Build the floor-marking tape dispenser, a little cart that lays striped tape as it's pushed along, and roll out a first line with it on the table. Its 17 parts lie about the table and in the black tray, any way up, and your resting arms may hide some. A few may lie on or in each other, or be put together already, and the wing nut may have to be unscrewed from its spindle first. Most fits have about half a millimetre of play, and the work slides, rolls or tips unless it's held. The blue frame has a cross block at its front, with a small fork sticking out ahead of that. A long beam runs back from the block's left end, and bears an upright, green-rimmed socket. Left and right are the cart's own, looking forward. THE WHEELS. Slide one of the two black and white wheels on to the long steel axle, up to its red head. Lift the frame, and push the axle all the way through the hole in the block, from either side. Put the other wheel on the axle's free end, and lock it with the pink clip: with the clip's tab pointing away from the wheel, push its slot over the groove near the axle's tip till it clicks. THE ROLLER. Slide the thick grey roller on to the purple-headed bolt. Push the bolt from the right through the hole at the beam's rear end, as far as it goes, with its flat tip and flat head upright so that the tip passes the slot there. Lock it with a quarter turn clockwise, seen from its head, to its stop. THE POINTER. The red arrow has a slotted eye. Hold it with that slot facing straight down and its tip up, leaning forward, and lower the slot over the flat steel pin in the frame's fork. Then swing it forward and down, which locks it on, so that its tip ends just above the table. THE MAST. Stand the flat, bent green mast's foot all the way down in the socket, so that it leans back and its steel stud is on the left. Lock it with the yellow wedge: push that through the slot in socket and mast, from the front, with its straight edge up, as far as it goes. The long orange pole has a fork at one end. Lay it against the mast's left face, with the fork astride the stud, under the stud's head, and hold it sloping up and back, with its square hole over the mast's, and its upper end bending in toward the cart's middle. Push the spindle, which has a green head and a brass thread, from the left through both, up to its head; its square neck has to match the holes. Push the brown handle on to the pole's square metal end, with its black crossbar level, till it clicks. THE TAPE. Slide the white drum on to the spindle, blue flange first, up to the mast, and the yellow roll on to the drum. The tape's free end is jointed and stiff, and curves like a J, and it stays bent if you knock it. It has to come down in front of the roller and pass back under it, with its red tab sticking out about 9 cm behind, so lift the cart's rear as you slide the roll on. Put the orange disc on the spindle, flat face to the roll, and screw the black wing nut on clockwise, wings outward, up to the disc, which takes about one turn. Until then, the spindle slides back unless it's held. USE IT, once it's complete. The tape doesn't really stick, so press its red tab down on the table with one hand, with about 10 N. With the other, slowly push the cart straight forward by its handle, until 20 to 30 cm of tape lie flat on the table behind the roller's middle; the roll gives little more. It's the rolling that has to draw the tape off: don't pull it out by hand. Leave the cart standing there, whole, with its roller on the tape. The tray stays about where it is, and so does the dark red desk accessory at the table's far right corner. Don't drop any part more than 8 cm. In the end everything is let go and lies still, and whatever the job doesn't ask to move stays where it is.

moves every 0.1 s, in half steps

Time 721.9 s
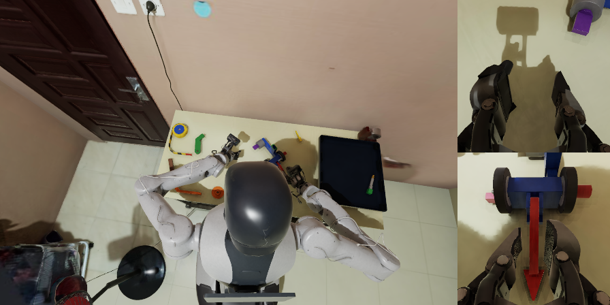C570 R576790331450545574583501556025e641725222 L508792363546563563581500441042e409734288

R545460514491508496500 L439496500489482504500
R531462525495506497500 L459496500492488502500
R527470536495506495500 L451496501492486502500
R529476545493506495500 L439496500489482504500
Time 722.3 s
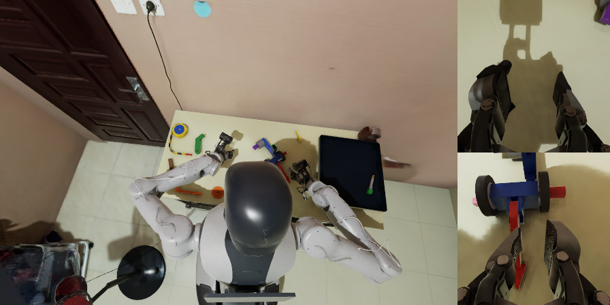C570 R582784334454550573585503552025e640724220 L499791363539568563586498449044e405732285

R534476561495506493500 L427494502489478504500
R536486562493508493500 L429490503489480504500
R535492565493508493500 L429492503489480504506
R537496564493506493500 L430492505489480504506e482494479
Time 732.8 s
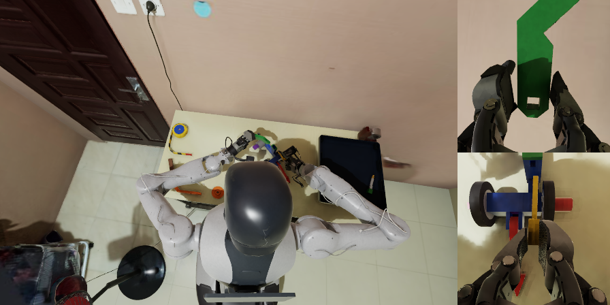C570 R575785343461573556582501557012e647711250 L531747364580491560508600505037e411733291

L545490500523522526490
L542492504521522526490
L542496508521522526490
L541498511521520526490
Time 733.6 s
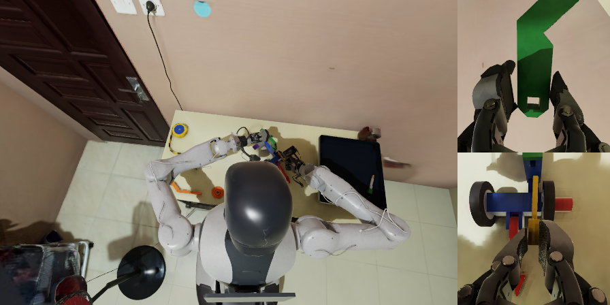C570 R575785343461573556582501557012e647711250 L548750366594513531476591534037e423722304

L532512528520518529490e546476530
L532514528520518529490e550476527
L532516530520518529490
L528514527517516525490
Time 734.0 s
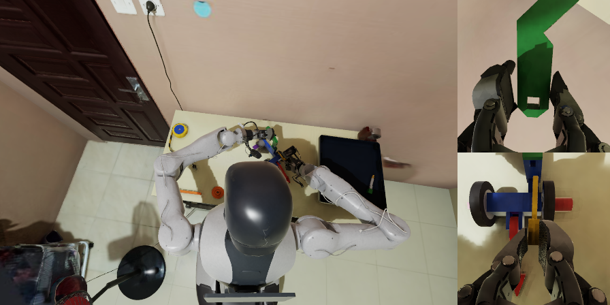C570 R575785343461573556582501557012e647711250 L555755370593529521464579549037e433718309

L518508521512510518490
L509512513508504509490
L503516507
L501520506
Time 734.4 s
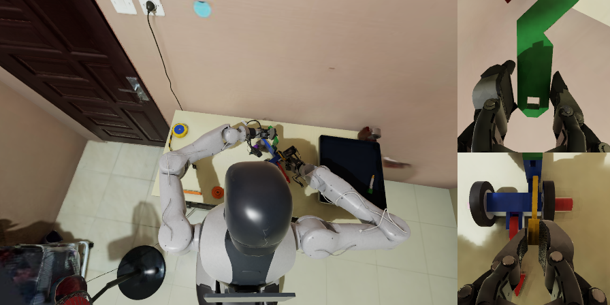C570 R575785343461573556582501557012e647711250 L557758372592534519461575554037e438716311

L499516504500500502490
L499512504
L499508504
L499508504502502502490
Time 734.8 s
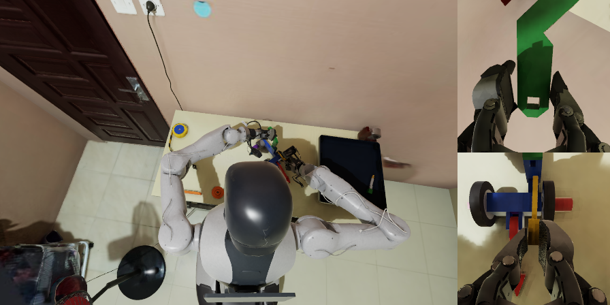C570 R575785343461573556582501557012e647711250 L557761372592535519461574555037e439717311

L499508504
L499510504
L500506502
hold
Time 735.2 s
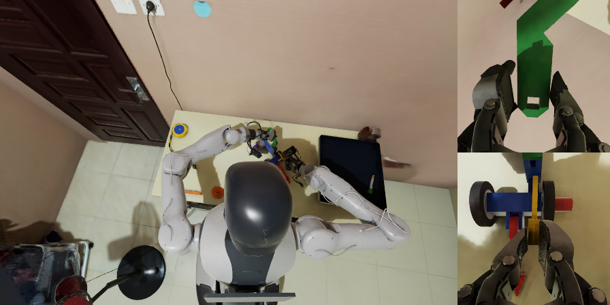C570 R575785343461573556582501557012e647711250 L558762372592535519461573555037e440718311

L499496504
L497496505
L497498505
L499498504
L499496504
L498496502
L496496503
L496496503
L496498503
L497498505
L497496505
L497496505
L497498505
L497498505
L497496505
L497496505
L496496503
L496496503
L497498505
L497498505
L497496505
L497496505
L497498505
L496498503
L498502500493500497490
L500506500489502494490
L500510502493502495490
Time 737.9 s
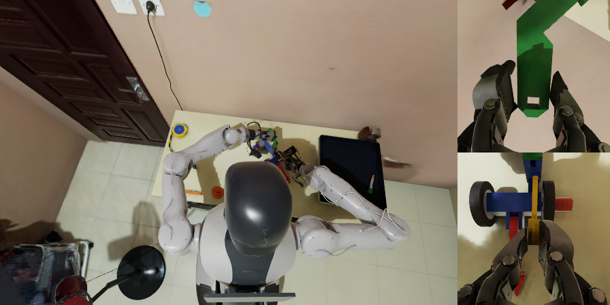C570 R575785343461573556582501557012e647711250 L558764372593534516463577552037e441719311

L499512504
L498506502
L498508502
L498510502
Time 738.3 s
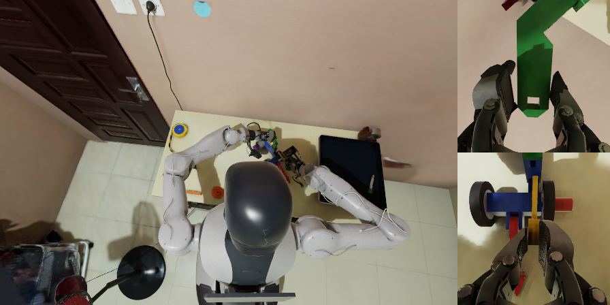C570 R575785343461573556582501557012e647711250 L558765372593533516464577552037e442720310

L498508502
L498502502
L498498502
L498498502
L498498502
L498498502
L498498502
hold
L498504502
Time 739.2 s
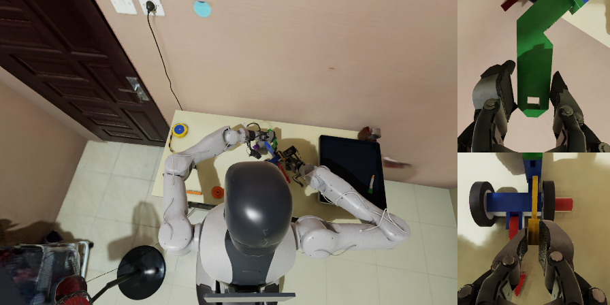C570 R575785343461573556582501557012e647711250 L558767372593533516464577552037e442721310

L498510502
L500514500
L502516498
L502516498
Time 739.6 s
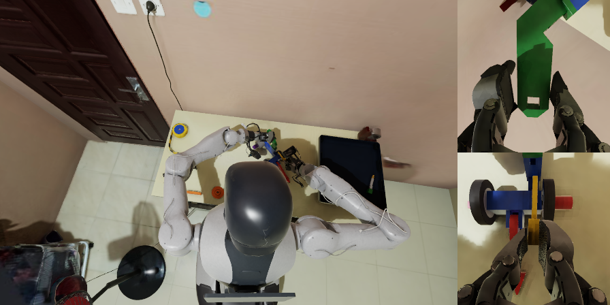C570 R575785343461573556582501557012e647711250 L558769372593533516464577552037e443722310

L502516498
L502510498
L502504498
hold
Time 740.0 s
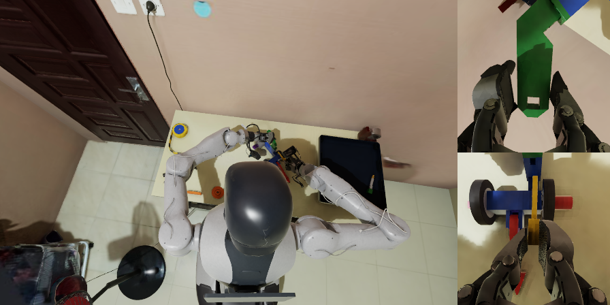C570 R575785343461573556582501557012e647711250 L558770372593533516463577552037e443723310

hold
L502508498
L502516498
L502520498
L502518500
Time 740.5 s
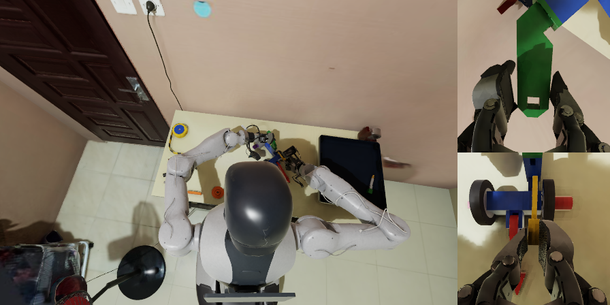C570 R575785343461573556582501557012e647711250 L558773372593533516464577552037e444724310

L502512500
L502512498
L500514498
L500514500
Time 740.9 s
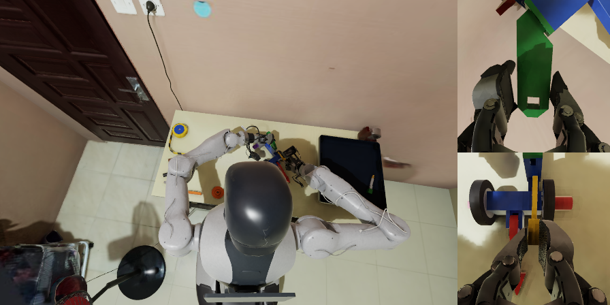C570 R575785343461573556582501557012e647711250 L558775372593533516464577552037e445725309

L500510500
L502504498
hold
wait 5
R495500505
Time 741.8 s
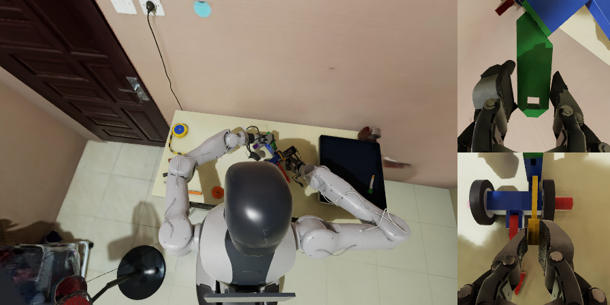C570 R575785343461573556582501557012e647711251 L558775372593533516464577552037e445725309

R490502510500498502490
R490504512
R492506512
R490504512
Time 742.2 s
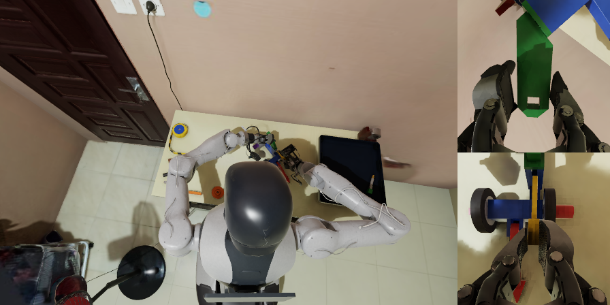C570 R573785346459572556582502557012e646708256 L558775372593533516464577552037e445725309

R492504510
R494502509
R494502509
R494500509
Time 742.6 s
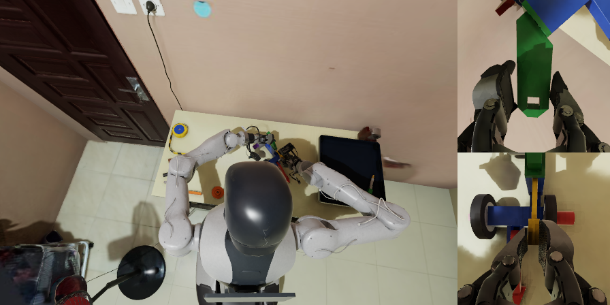C570 R572785348460573555582502557012e646706260 L558775372593533516464577552037e445725309

R494500509
R496500509
R497500505
hold
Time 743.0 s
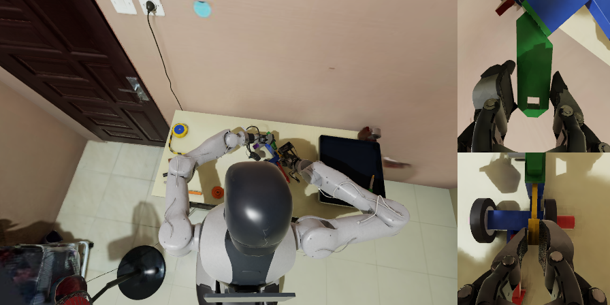C570 R571785349460573555582502558012e645704262 L558775372593533516464577552037e445725309

hold
hold
R499500504
R495500507
R494500509
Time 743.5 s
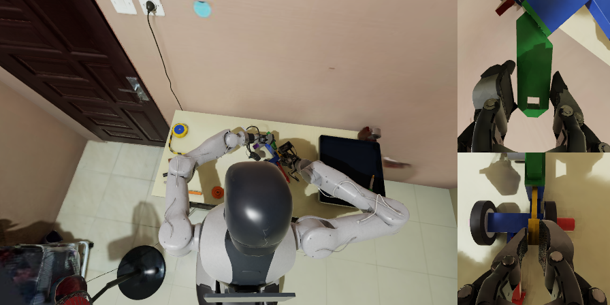C570 R570785350460573556582502557012e645704264 L558775372593533516464577552037e445725309

R494500509
R494500509
R494500509
R494500509
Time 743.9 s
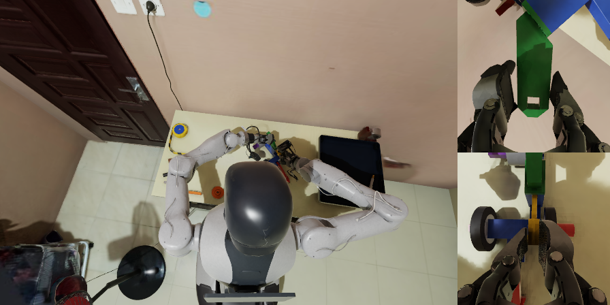C570 R569785351460573556582502557012e644702267 L558775372593533516464577552037e445725309

R494500509
R494500509
R494500509
R494500509
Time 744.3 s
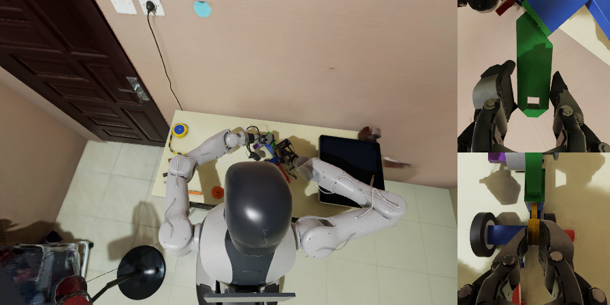C570 R568785353460573555582502557012e643701269 L558775372593533516464577552037e445725309

R494500509
R497500505
hold
hold
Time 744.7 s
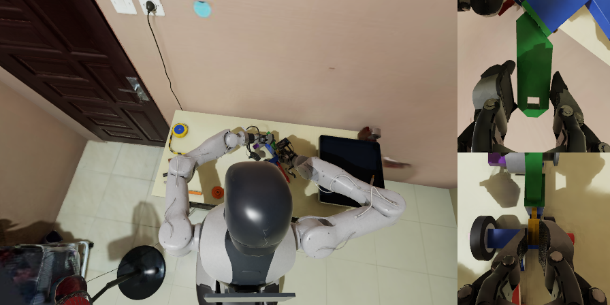C570 R567785354460573555582502557012e642700271 L558775372593533516464577552037e445725309

hold
R495500507
R490500514
R489500516
R490500514
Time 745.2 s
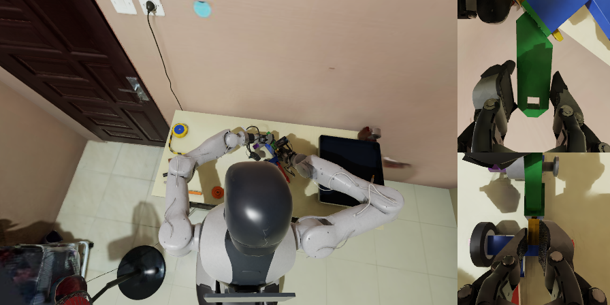C570 R566785356459573556582502557012e641700274 L558775372593533516464577552037e445725309

R492502512
R495502507
R495502507
R495500507 L503502495
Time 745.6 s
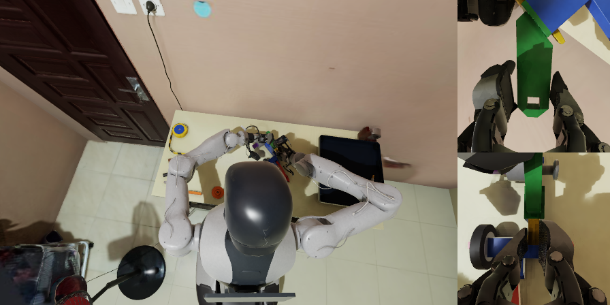C570 R564785358460573556582502557012e640699276 L557775373593533517463577552037e445725309

R494500509 L505502493
R493500507 L504502491
R497500505 L506502489
L509502484
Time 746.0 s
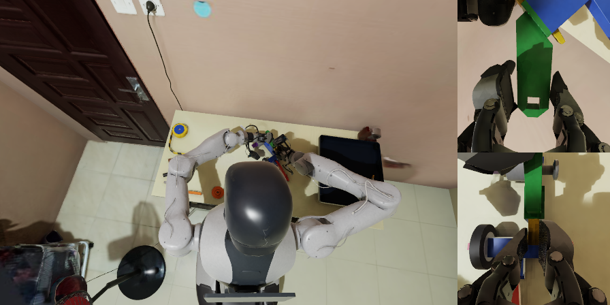C570 R564785359460573555582502557012e639699278 L557775374593533518462577552037e445725309

L509502484
L509502484
L509502484
L509502484
L509502484
L509502484
R498500502500498502514 L509502484
R498500500500498502514 L509502484
R500498500500500500511 L509502484
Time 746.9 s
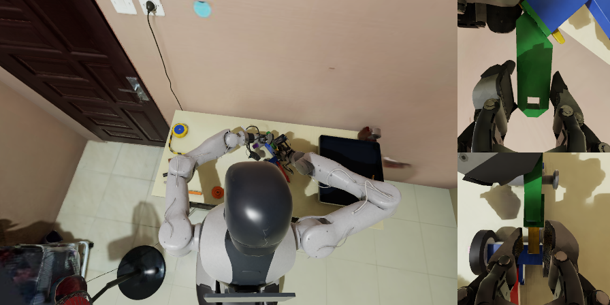C570 R564785359459573555582502558023e640699277 L558775372593533517463577552037e445725309

R502498498 L501502496
R515476483
R529452470
R523458481
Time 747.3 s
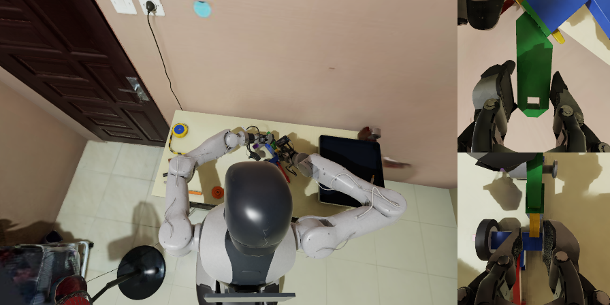C570 R567781355459573554581502558024e642699271 L558775372593533516464577552037e445725309

R528474517 L486492503500502502490
R538486540 L473480507505502503490
R548490558 L462482495504506501490
R542494561 L461484477502512498490
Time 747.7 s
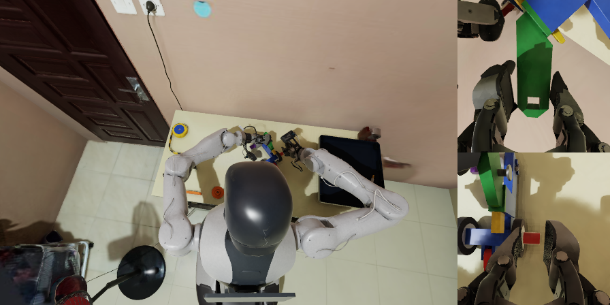C570 R573778361459573555581503558024e643699269 L554775371593535514463575554037e441724309

R540498561 L465486464502514498490
R537502554 L468484470502512498490
R526502538 L476486482502508498490
R511502516 L479486486502508498490
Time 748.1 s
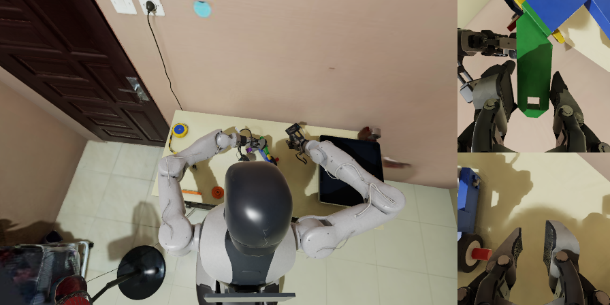C570 R580778371459573555582502558024e640697275 L547775363593535504469576557037e434723308

L480486481502508498490
L481486483501508496490
L486486490501506496490
L491490494
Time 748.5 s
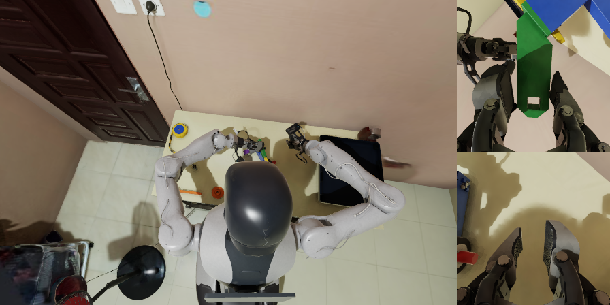C570 R580778372459573555582502558024e640697275 L544775359594535499472576559037e431722307

L493492493502502498490
L493492493
L493494495502502498490
L493496495
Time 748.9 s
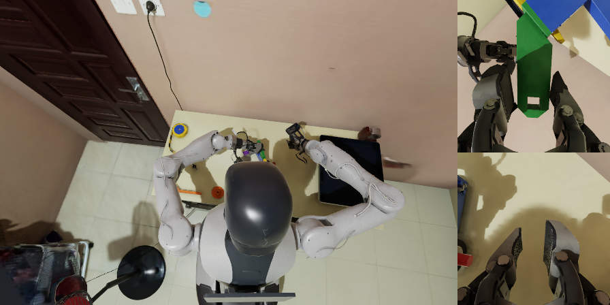C570 R580778372459573555582502558024e640697275 L543775357594534498474576560037e430722307

L495496495500502498490
L493498493
L493498495502502500490
L496498499
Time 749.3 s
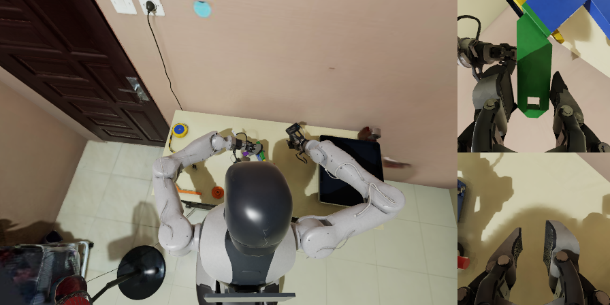C570 R580778372459573555582502558024e640697275 L542775356594534497475576560037e429722306

L496498503
L496498503
L496498503
L496498503
L496498503
L496498503
L496498503
L498498502
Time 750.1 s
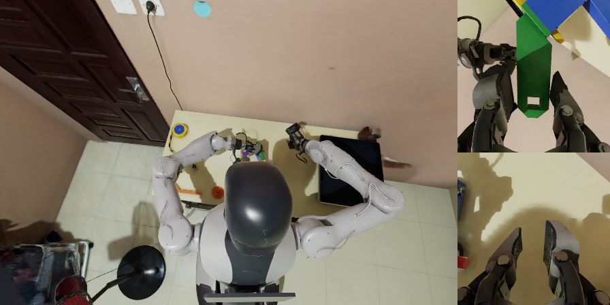C570 R580778372459573555582502558024e640697275 L542775356594534497475576560037e429722306

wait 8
L500498502500500500514
L500498502500500500514
L494496501500500498512
L488494500
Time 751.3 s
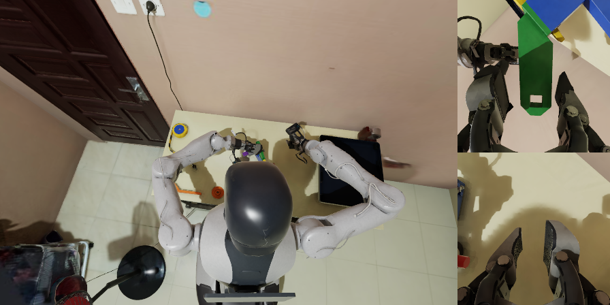C570 R580778372459573555582502558024e640697275 L541774356594534496475575561049e428722306

L462486503498498498500
L443478503
L435482512489486496500
L440492516478476492500
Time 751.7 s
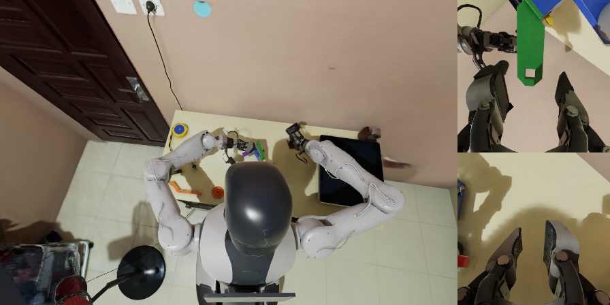C570 R580778372459573555582502558024e640697275 L529772358595532501472579554049e420720302

L444502515474474491507
L446506516474472491507
L448506518474472491508
L450506516472472491505
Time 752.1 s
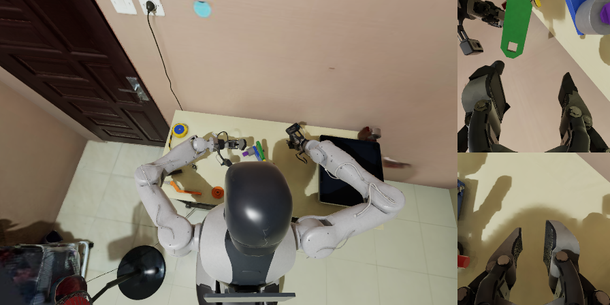C570 R580778372459573555582502558024e640697275 L518774361595529514469589532058e411721297

L448506518474472491506
L448506516474472491500
L448508516472470491506
L450506516474472491500e471512465
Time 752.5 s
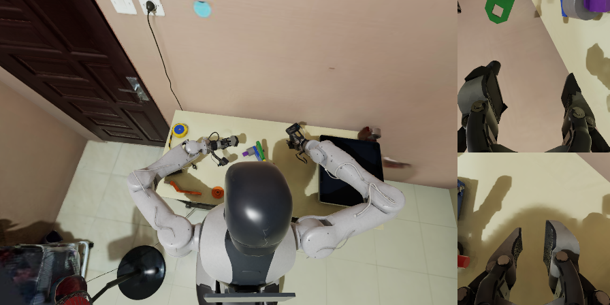C570 R580778372459573555582502558024e640697275 L507775365592527528470595507065e405722291

L448506516474472491506e473512464
L448506518474470491500
L448506518474472491505
L448506516474472491500
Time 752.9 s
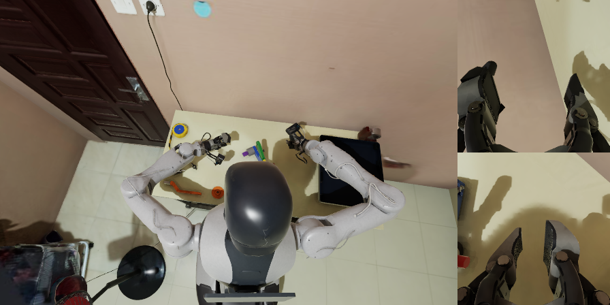C570 R580778372459573555582502558024e640697275 L496777369587529541476596483071e400723284

L447506518474472491506
L448506516474472491500
L448506518474472493506
L448506516474472493500
